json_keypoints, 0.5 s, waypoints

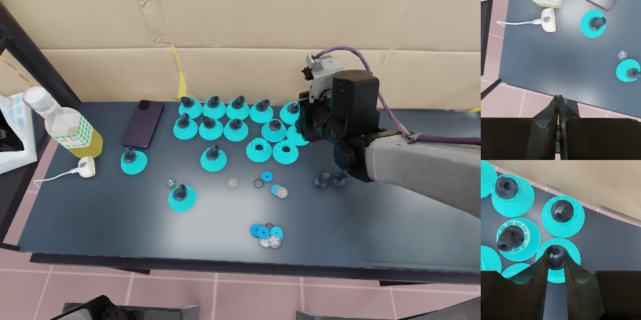R 435 -109 67, 78 29 -55, 34 -94 -1, 16. L 251 346 257, 46 13 -88, 27 -96 0, 0. Camera 71 8 578, 45 4 -89, 4 -100 -2
{"right": {"points": [341.0, -144.2, 133.5, 428.7, -92.5, 67.5, 441.0, -126.1, 67.3]}, "left": {"points": [195.2, 329.9, 361.9, 253.3, 336.1, 256.7, 248.0, 355.4, 256.8]}}

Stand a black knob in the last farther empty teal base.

{"right": {"points": [337.1, -146.2, 125.3, 423.5, -98.6, 55.4, 433.5, -126.0, 55.2]}, "left": {"points": [195.0, 329.9, 362.1, 253.2, 336.1, 256.8, 247.8, 355.4, 256.9]}}
